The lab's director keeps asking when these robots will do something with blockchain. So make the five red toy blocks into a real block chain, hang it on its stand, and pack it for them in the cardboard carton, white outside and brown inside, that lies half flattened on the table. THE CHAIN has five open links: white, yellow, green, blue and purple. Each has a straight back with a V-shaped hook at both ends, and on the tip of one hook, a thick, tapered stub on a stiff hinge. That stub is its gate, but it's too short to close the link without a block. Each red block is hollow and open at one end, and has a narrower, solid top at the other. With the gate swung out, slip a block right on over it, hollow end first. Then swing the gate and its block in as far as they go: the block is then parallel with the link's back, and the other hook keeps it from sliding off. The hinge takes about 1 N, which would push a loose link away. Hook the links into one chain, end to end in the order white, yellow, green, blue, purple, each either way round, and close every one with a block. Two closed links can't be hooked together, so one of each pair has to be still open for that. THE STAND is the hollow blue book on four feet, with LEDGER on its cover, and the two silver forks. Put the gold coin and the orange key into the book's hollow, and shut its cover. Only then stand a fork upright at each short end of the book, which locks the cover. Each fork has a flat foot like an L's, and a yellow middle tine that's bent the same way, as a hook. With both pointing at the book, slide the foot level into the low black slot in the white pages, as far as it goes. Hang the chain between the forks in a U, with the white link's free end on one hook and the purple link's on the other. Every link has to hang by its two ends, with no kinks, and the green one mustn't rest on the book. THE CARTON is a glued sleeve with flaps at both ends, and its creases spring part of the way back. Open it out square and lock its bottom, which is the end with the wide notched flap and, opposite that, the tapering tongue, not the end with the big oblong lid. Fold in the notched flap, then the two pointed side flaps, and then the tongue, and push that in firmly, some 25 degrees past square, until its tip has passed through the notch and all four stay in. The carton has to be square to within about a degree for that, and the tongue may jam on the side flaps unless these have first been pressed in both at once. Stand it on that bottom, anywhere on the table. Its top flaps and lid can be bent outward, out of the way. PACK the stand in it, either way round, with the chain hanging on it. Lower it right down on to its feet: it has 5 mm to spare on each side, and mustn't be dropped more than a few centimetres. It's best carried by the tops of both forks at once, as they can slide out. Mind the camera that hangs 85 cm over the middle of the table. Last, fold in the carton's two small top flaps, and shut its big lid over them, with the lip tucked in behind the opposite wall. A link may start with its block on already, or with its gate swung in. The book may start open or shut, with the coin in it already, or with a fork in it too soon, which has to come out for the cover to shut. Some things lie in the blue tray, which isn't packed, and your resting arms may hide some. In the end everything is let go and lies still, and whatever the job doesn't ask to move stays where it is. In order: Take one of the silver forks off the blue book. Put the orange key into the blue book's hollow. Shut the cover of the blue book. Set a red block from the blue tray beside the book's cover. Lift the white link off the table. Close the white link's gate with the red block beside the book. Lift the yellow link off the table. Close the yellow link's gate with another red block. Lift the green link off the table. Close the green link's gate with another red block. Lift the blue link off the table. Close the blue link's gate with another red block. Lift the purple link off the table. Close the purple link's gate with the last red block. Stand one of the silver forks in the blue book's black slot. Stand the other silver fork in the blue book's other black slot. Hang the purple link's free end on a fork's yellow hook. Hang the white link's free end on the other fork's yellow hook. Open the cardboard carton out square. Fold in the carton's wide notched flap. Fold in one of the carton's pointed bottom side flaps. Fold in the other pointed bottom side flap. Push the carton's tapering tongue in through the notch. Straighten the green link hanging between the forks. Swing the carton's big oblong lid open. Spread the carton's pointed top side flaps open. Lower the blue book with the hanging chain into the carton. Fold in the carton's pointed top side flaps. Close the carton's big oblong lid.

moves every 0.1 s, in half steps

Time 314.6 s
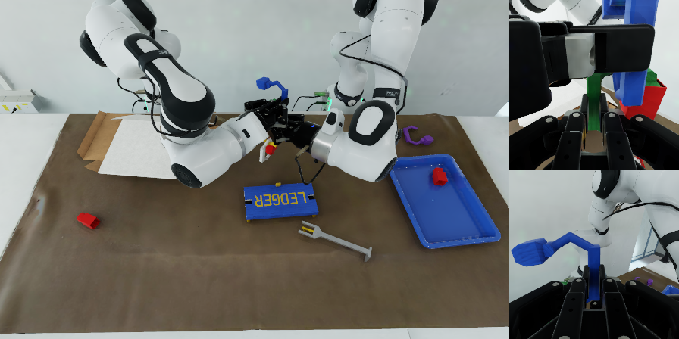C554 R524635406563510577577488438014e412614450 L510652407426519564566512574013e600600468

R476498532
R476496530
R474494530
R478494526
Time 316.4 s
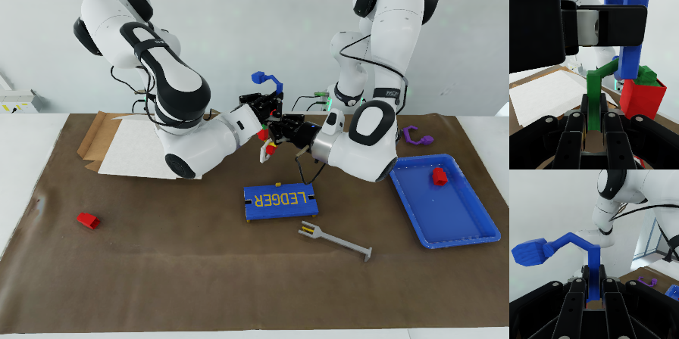C554 R521634410563511577577489438014e410609454 L510653407425519564566511574013e600600468

R498504504
hold
hold
hold
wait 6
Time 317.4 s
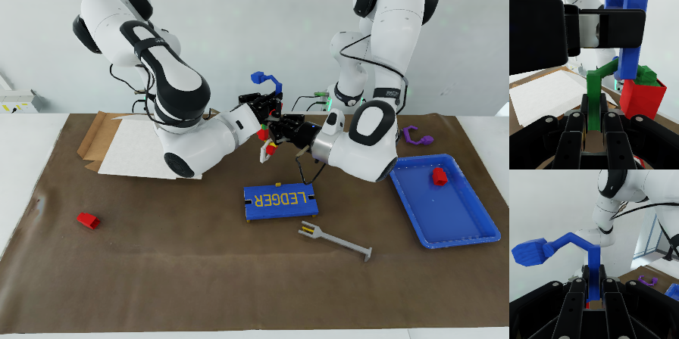C554 R520635410564512576577490437014e410608455 L510653407425519564566511574013e600600468

L500500500498502500520
L500500500498502500520
L500500500498502500520
L498500500498502500510
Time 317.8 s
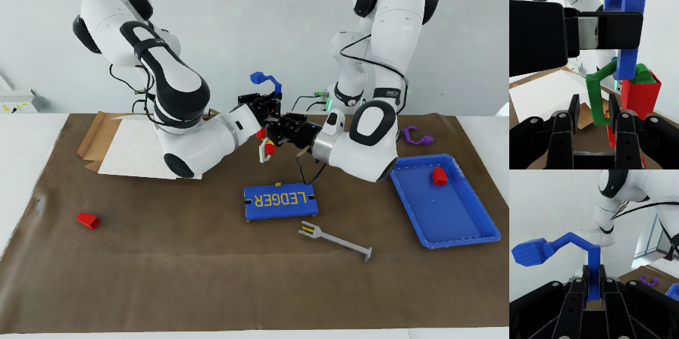C554 R520635411563512577577490438014e410608455 L511653406425519564566512574033e601600468

R504496500 L498500502
R504496500
R502496498
R502496498
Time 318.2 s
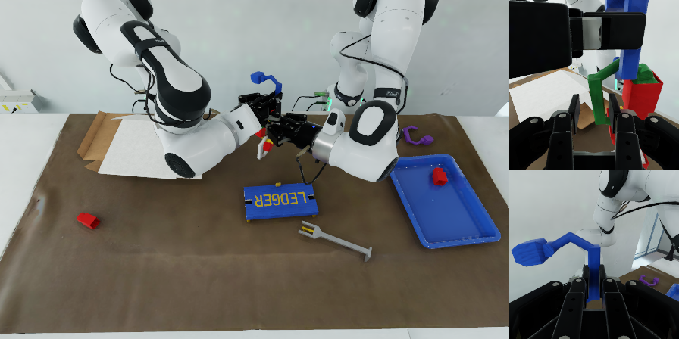C554 R520635411563512577578490438014e410608455 L511652406425519564566512574033e601600468

R502498498
R502498496
R502498496
R502498496
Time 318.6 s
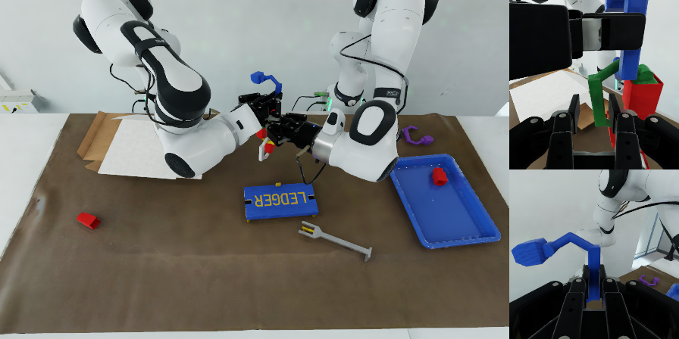C554 R520635411563512577578490438014e410608455 L511652406425519564566512574033e601600468

R502498498
R502496498 L510498492
R502496498 L522496482
R502496498 L544492466502500498500
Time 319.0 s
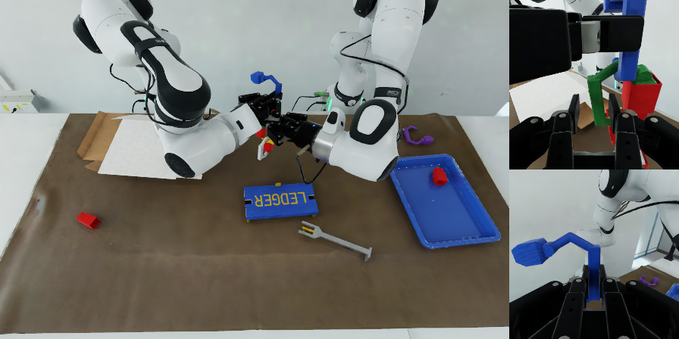C554 R520635411563512577578490438014e410608455 L511652406426520564567513573033e601600468

R502498498 L564492452
R502498498 L584498448508496488514
R502498498 L592508448510494480514
R502498498 L572510460512494482513
